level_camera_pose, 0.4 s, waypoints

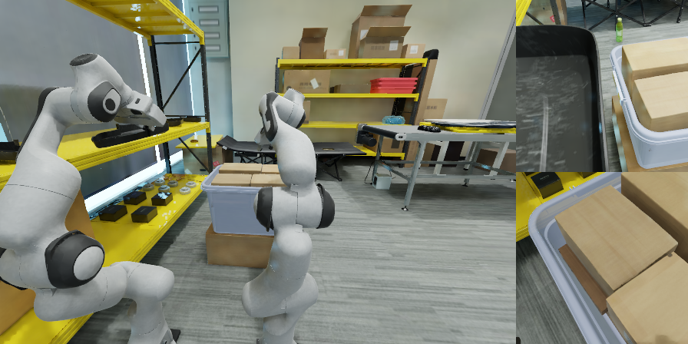R 38 205 962, -43 87 25, 63 9 77, 78. L -421 92 798, 12 70 70, 98 5 -22, 13. Camera 943, 0 32 95, 100 0 0
R509551491457587525563509577078 L395523449512570570598505478013

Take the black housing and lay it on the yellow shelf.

R510553491461588526565507575078 L360519460473572564594504535000
